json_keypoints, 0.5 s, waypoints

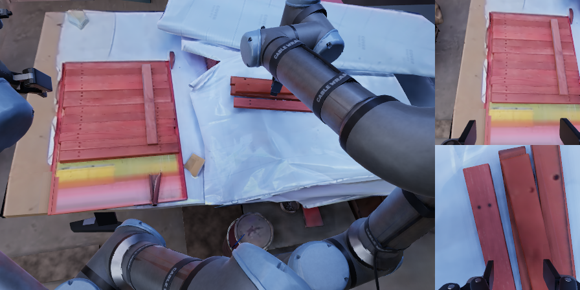R 546 -311 205, 1 -4 -100, 91 -41 3, 56. L 374 312 428, 47 -2 -88, 2 -100 3, 87. Camera -73 47 908, 51 -17 -84, -17 -98 9
{"right": {"points": [543.7, -306.5, 324.4, 510.8, -295.2, 203.5, 580.2, -326.3, 205.6]}, "left": {"points": [317.8, 314.2, 533.7, 374.7, 258.5, 429.1, 373.0, 365.8, 426.1]}}

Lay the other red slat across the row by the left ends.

{"right": {"points": [498.0, -356.9, 325.9, 460.9, -354.5, 205.6, 535.2, -371.3, 206.5]}}
